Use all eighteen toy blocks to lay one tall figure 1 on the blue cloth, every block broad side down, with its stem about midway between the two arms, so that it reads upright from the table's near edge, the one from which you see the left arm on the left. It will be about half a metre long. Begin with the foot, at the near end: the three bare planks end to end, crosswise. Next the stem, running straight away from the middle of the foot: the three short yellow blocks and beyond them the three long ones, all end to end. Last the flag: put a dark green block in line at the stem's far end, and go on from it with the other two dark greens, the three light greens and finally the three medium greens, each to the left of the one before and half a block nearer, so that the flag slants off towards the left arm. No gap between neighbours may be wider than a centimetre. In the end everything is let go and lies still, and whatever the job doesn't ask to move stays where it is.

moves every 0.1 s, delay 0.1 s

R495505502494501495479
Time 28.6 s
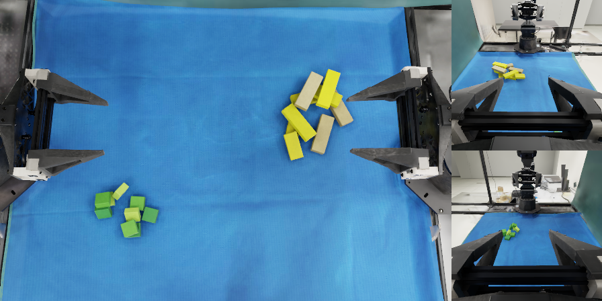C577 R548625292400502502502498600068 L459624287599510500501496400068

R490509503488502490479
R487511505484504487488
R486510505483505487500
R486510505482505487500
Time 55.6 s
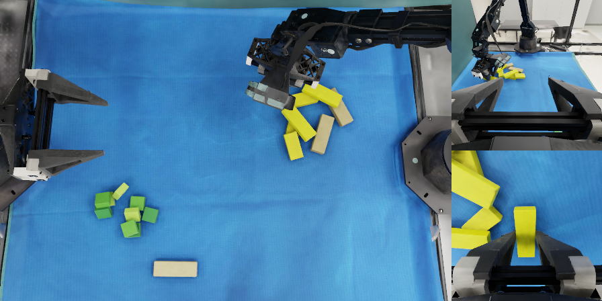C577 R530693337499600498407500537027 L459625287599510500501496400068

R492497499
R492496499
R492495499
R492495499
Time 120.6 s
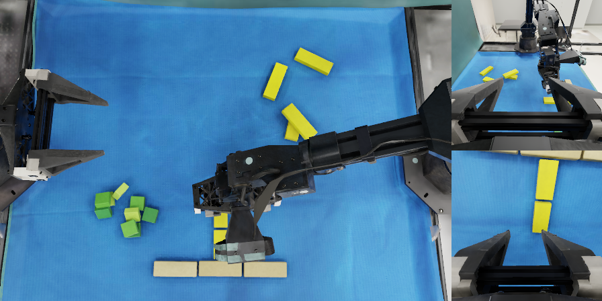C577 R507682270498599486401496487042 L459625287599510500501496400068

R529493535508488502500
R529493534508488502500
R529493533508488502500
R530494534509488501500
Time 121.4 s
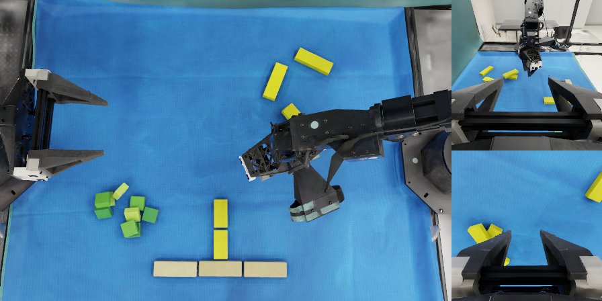C577 R527677290494600503409496458042 L459625287599510500501496400068

R530497533508488501500
R529499533509488501500
R527502531508489500500
R524504527507490499500
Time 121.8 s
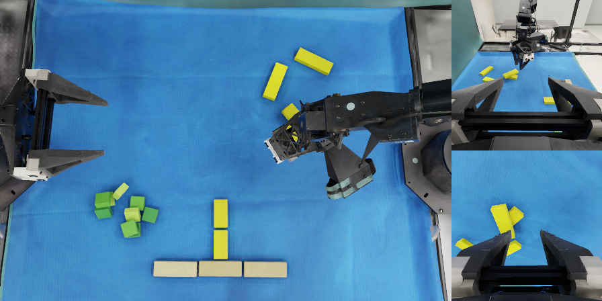C577 R536675300490599511416497446042 L459625287599510500501496400068

R521505523506492499500
R515505515504494499500
R509510510503496498500
R506514508502497498500
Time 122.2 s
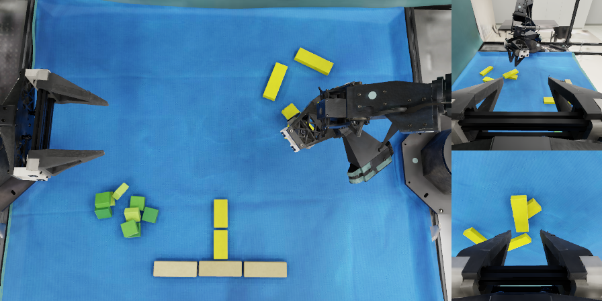C577 R541675305488598515420499440042 L459625287599510500501496400068

R505516508502497498500
R505516507501498497500
R506516506501498496500
R506516505501498497500
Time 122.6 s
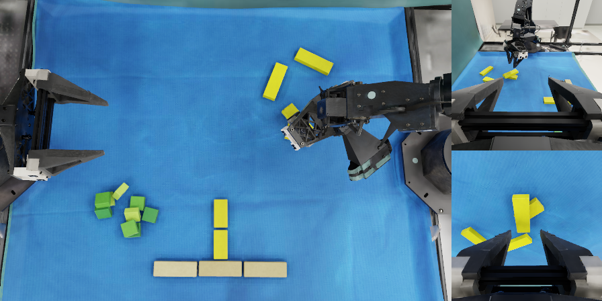C577 R541678306487598515421499439042 L459625287599510500501496400068

R506516505502498497500
R505515505501498497500
R506512504501498496500
R506510503501499496500
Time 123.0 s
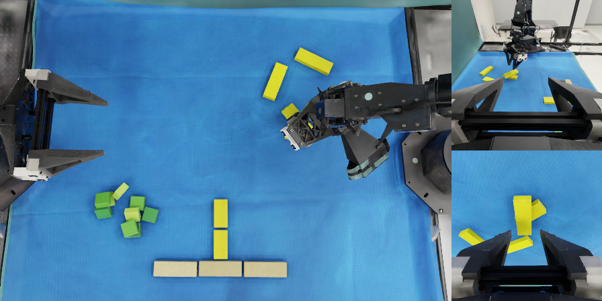C577 R540680307486598516421499438042 L459625287599510500501496400068

R506508502501499497500
R505508502501499497500
R505508502500499497500
R505507502500499497500
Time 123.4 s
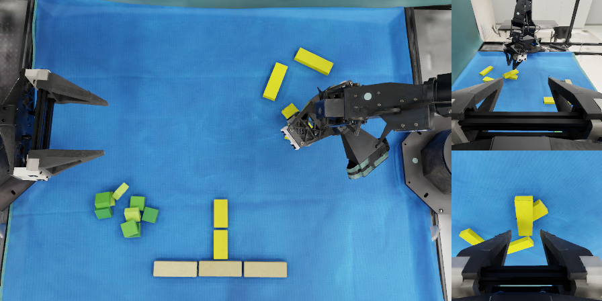C577 R541681308487598516422500438042 L459625287599510500501496400068

R505506501
R503504501
R502503501
hold
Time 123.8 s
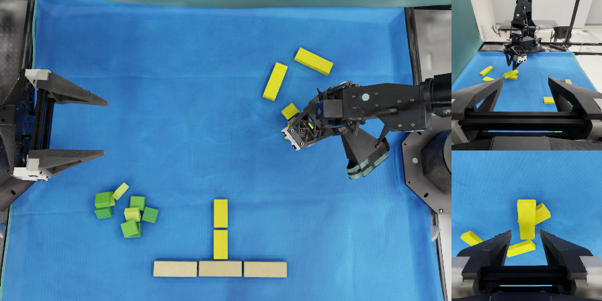C577 R542682308488598516422501438042 L459625287599510500501496400068

hold
hold
hold
R499506501498500500500
R499512501497500501500
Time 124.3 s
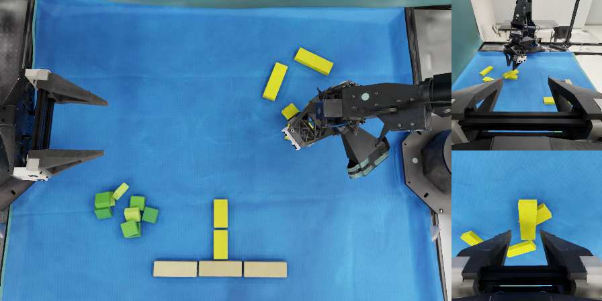C577 R542683308489598516422501437042 L459625287599510500501496400068

R498510502497500502500
R499509502
R499508501
R499509501
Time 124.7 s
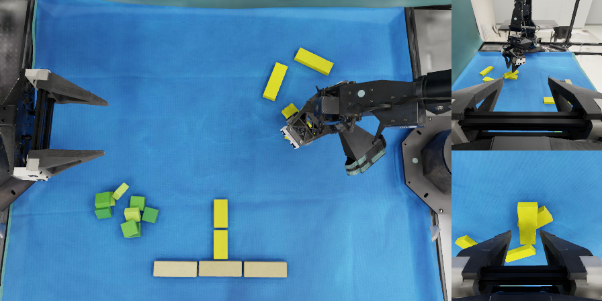C577 R541686309487598513422498437042 L459625287599510500501496400068

R499509501
R500506501
R499505501
R498506501
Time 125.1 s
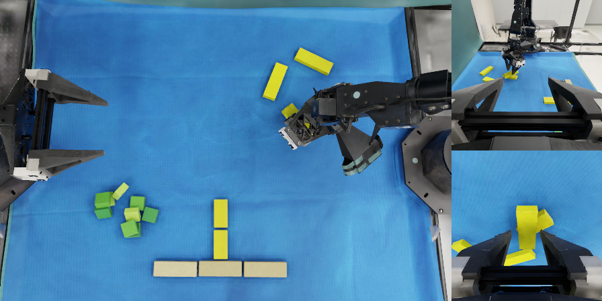C577 R541689309487598513423498437042 L459625287599510500501496400068

R499506501
R499503501
hold
hold
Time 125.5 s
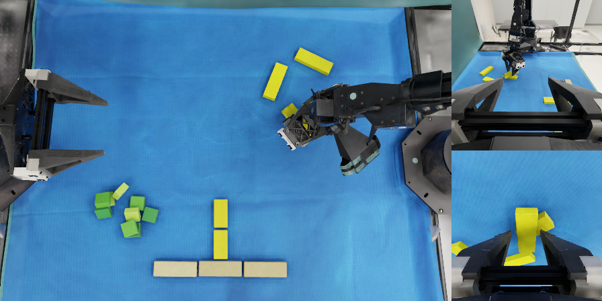C577 R541690309487598513423498436042 L459625287599510500501496400068

hold
R500500501500502500472
R500500501500501500472
R500500500500501500483
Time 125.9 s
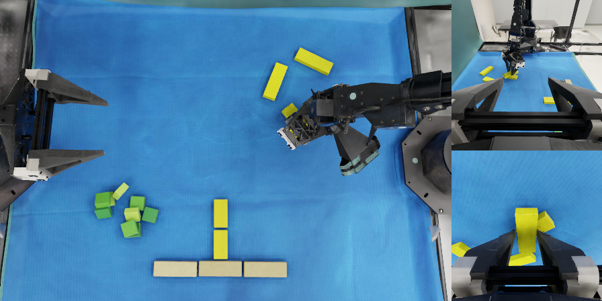C577 R541690310487598513422498437027 L459625287599510500501496400068

R500499500500500500488
R500499500500500500488
R500499500500500500488
R499486499
R498474499
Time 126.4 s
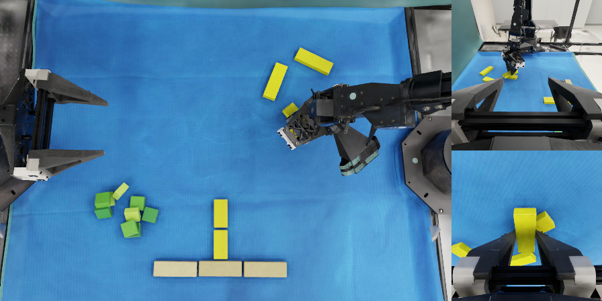C577 R542690310489599513422499438027 L459625287599510500501496400068

R484471491
R472476483
R467482477
R466496476500498502490
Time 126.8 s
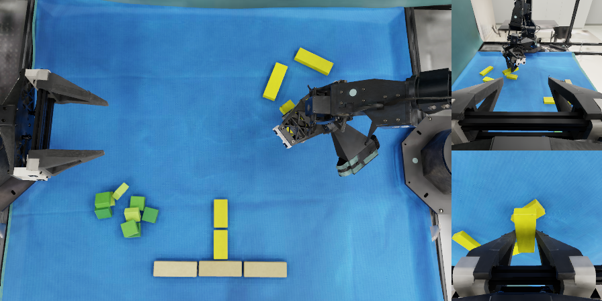C577 R535682306488598513422499438027 L459625287599510500501496400068

R467506478
R470509482
R474508484
R482503489
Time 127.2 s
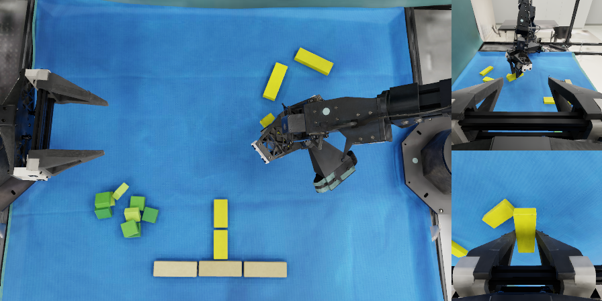C577 R526685300488598513422499438027 L459625287599510500501496400068

R487505494
R490508496
R491509497
R492507497
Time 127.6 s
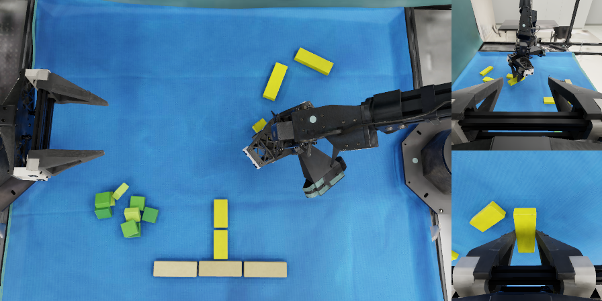C577 R524688300488598513422499438027 L459625287599510500501496400068

R492506497
R493506497
R492505497
R492504497
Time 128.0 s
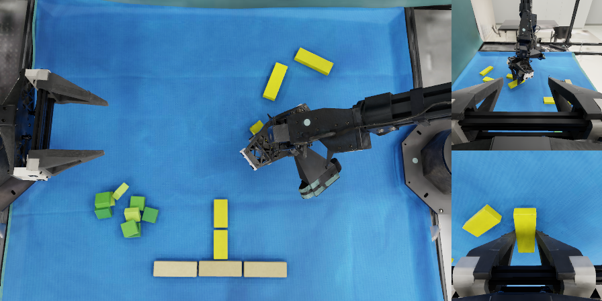C577 R523692300488598513422499438027 L459625287599510500501496400068

R493502496
R494499497
R495497497
R495497497
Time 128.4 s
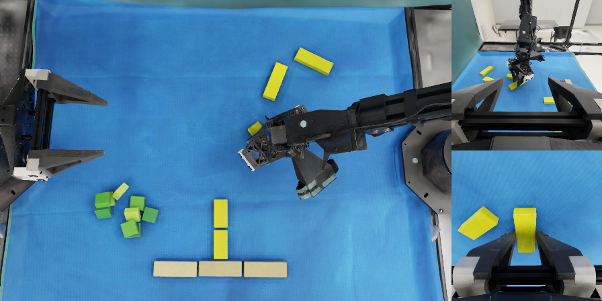C577 R522693300488598513422499438027 L459625287599510500501496400068

R495497496
R496498497
R497498498
R499498500
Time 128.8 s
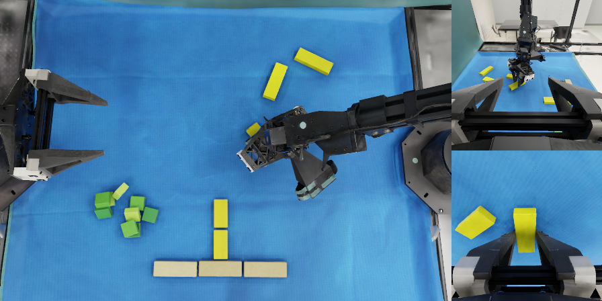C577 R521692299487598513422498437027 L459625287599510500501496400068

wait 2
R500502500
R500504500
R501504500500499500522
R502504500500499499522
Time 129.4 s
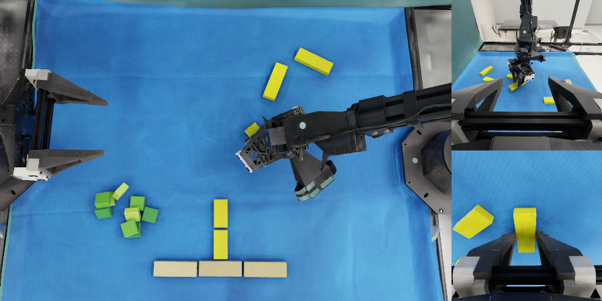C577 R521692299486598513422497437032 L459625287599510500501496400068

R502503500500500499516
R503503500
R503503500
R503503500
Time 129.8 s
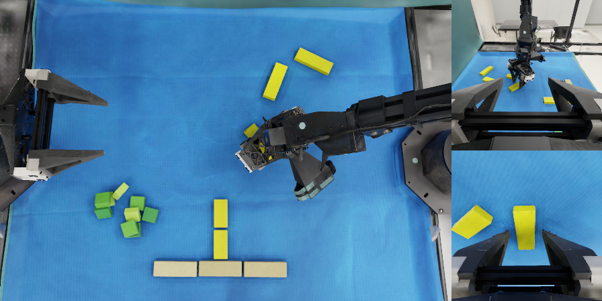C577 R521693299486598513422498437048 L459625287599510500501496400068

R502502500
R504491499
R505478499
R506473500499505500500
R507475502497510501500
R507479504496516501500
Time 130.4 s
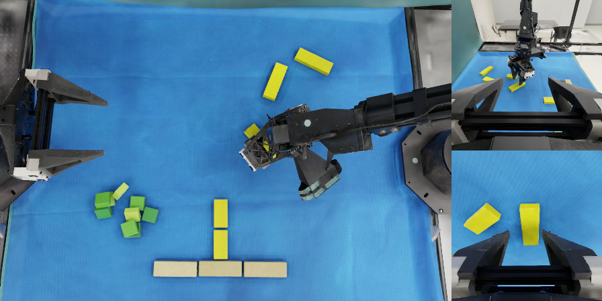C577 R524687299489599513419499441048 L459625287599510500501496400068

R508482507495521501500
R510485510495523501500
R510485512495523501500
R511487511495522501500
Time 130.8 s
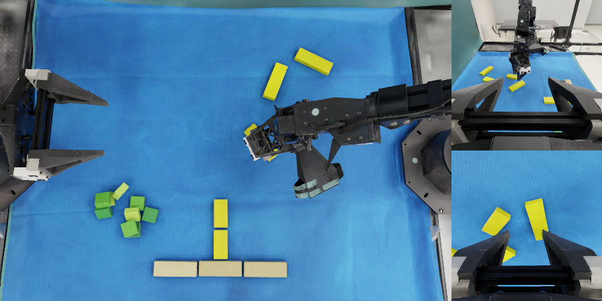C577 R527683301493599510407497463048 L459625287599510500501496400068

R513490511494522501500
R514491511494523500500
R515493511494523500500
R515494511495523500500
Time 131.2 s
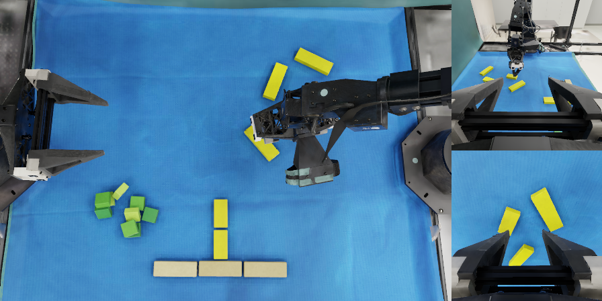C577 R531681305495600505401496489048 L459625287599510500501496400068

R516496511495523500500
R515499510494523500500
R514503510494522500500
R510502507496515500500
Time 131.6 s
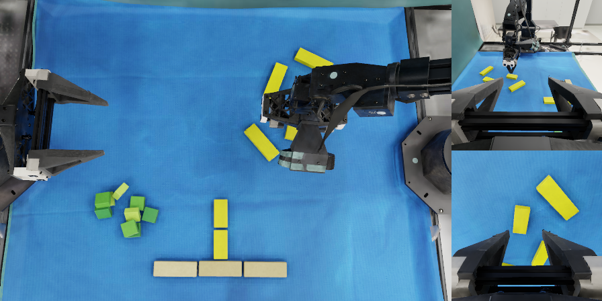C577 R535681309497600500401497515048 L459625287599510500501496400068

R505504504498508500500
R502506502499504501500
R501507501499503501500
R502509501499503500500
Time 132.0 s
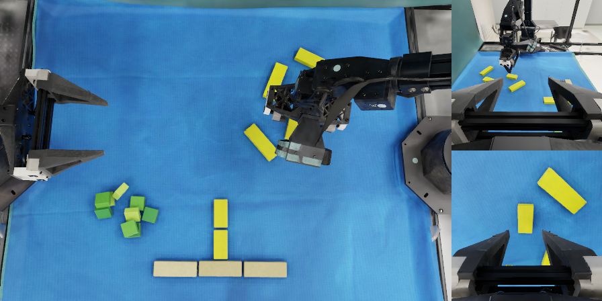C577 R536682310497600499402497521048 L459625287599510500501496400068

R502510501499503500500
R502510502499503500500
R502508502499503500500
R502505502
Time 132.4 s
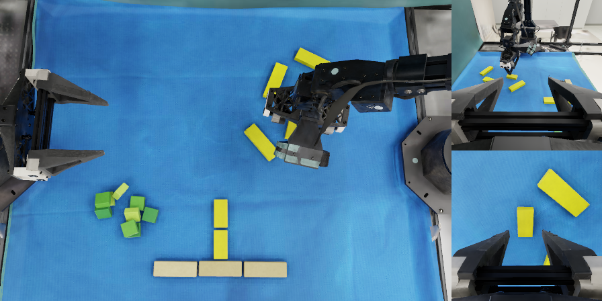C577 R537685310497600499403497523048 L459625287599510500501496400068

R502503502
R502502502
R502502502
R502502502
R502501502
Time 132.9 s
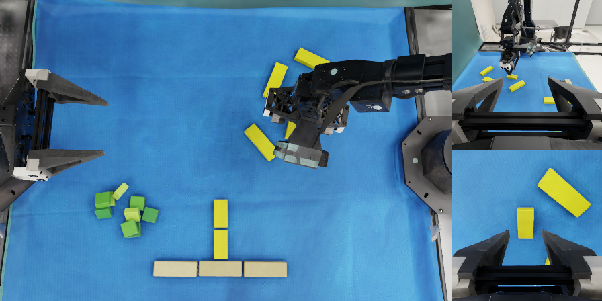C577 R537686310497600499403497524048 L459625287599510500501496400068

R500500501
R501500500
R500500500
hold
R501507500
R500512499
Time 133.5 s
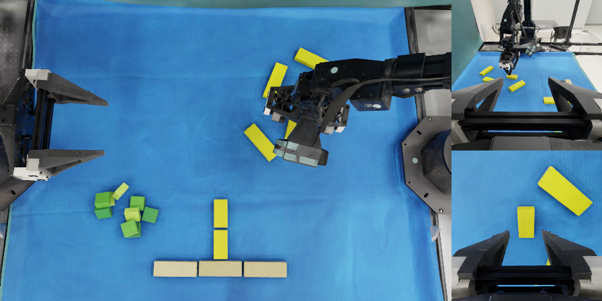C577 R537686310497600498403497525048 L459625287599510500501496400068

R500511499
R500510499
R500510499
R500510499
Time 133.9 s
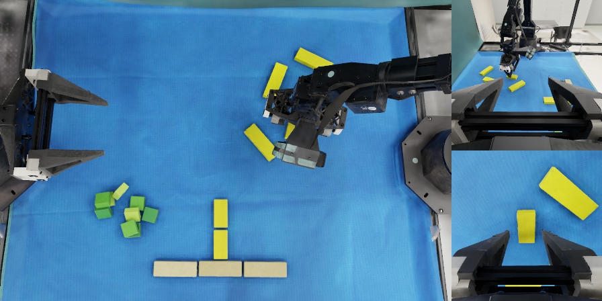C577 R537690310497600498403497525048 L459625287599510500501496400068

R500509499
R500507499
R499506499
R499507499
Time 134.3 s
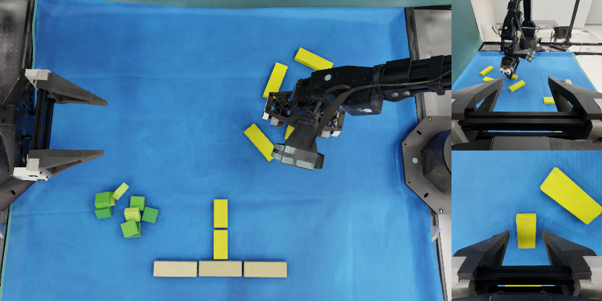C577 R537693310497600498403497525048 L459625287599510500501496400068

R499506499
R500504499
hold
hold
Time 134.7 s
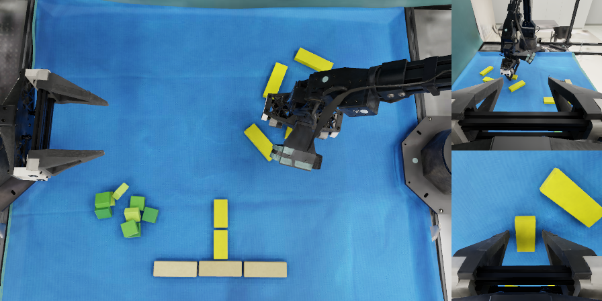C577 R537695310497600498403497525048 L459625287599510500501496400068

hold
hold
R500500499500500499466
R500500500500500499466
R499499500500499500478
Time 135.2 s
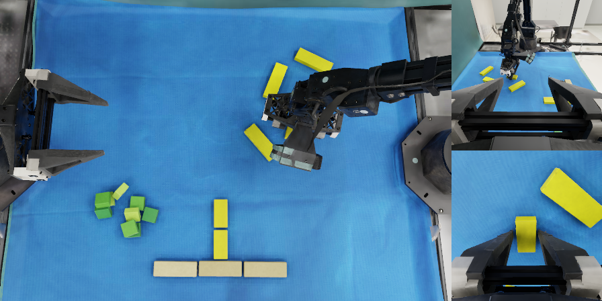C577 R537695310497600498403498526027 L459625287599510500501496400068

R498499500500499500488
R499499500500500500488
R499499500500500500488
R498486499
R497472499
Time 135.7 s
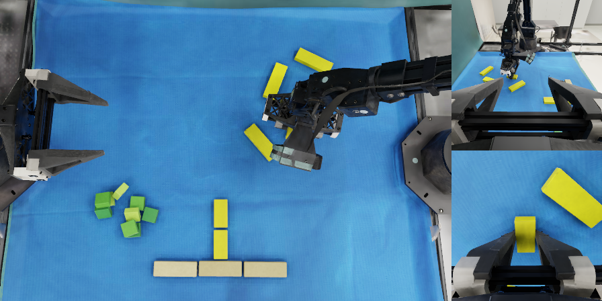C577 R538695310499600498403499526027 L459625287599510500501496400068

R485469491501497501490
R474472483501495502490
R467477475501494502490
R477485482500496502490
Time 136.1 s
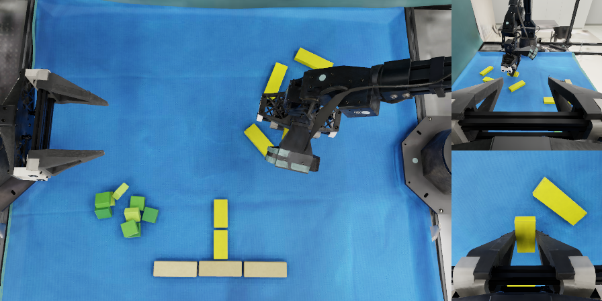C577 R531685305498600498402499521027 L459625287599510500501496400068

R477493482500496501490
R473496481500496501490
R467495475500494501490
R475496479500495501490
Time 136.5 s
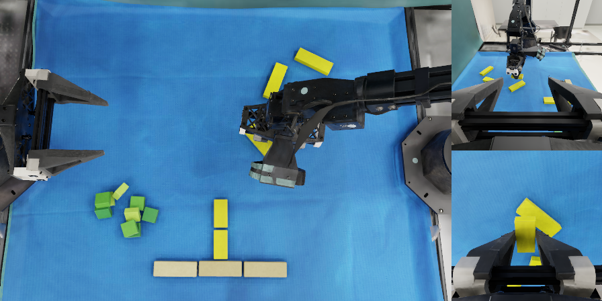C577 R523684299498600498401498516027 L459625287599510500501496400068

R474496479500495501490
R470496479500496501490
R465495474500495501490
R474495479500496501490
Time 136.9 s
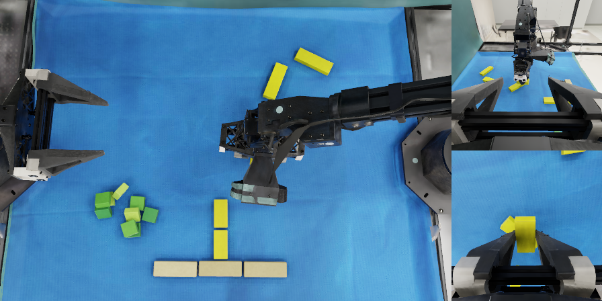C577 R513684291499600498400499510027 L459625287599510500501496400068

R474499479500495501490
R473503479500496501490
R473504478500495501490
R476502480500496502490
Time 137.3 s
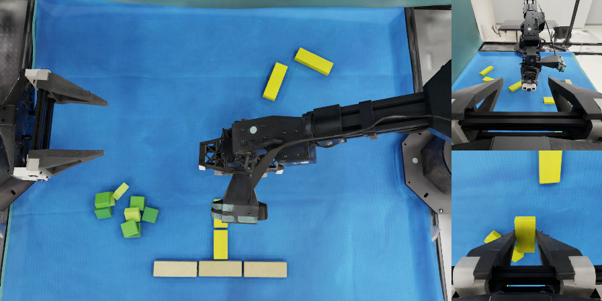C577 R505686284499600498400500504027 L459625287599510500501496400068

R483499487500497502490
R488502492
R491505495
R492507494
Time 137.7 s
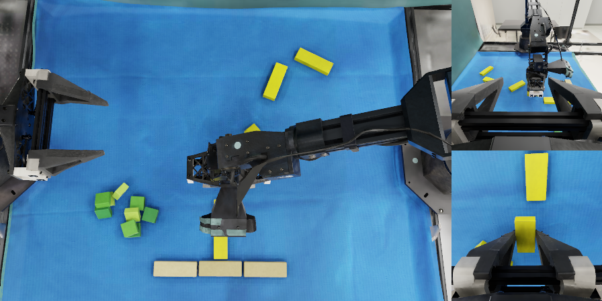C577 R501689281500600498400500502027 L459625287599510500501496400068

R492505494
R492503494
R493502494
R492502494
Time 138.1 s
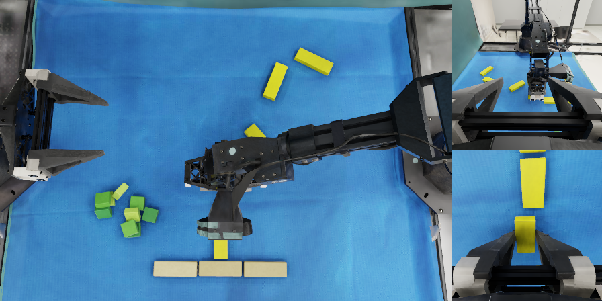C577 R500692280500600498400500502027 L459625287599510500501496400068

R493501494
R493499496
R495497496
R495495497
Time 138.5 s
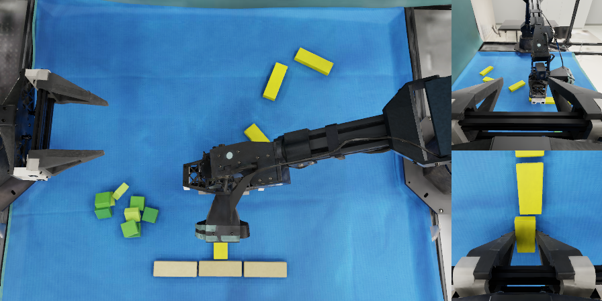C577 R500694279500600498400500502027 L459625287599510500501496400068

R495494498
R495494498
R496494498
R497495498
R498496499
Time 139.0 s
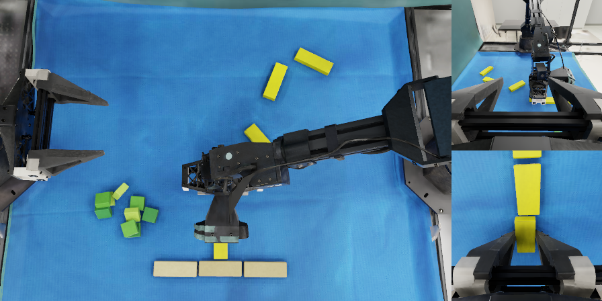C577 R499694279499600498400499502027 L459625287599510500501496400068

R498496499
R498496499
R498496500
R499497500
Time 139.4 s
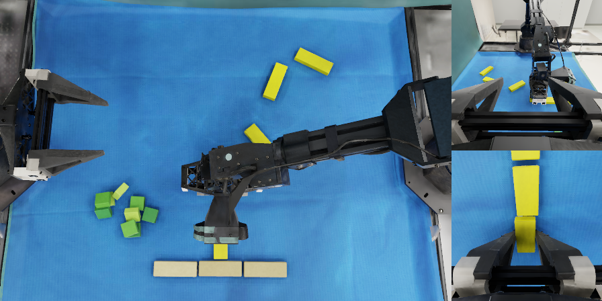C577 R499694278499600498400499502027 L459625287599510500501496400068

R499497500
R500497500
R500498500
hold
hold
